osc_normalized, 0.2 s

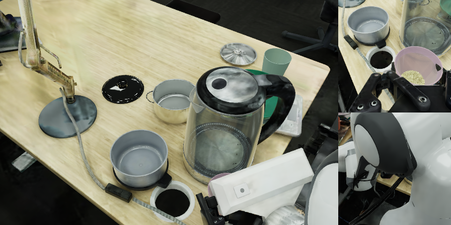R 292 272 87, 63 -39 -67, -52 -85 1, 72. Camera 217 539 587, 42 -53 -74, -79 -61 0

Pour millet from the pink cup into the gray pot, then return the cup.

[0.114, 0.072, 0.043, 0.100, 0.192, -0.029, 0.28]
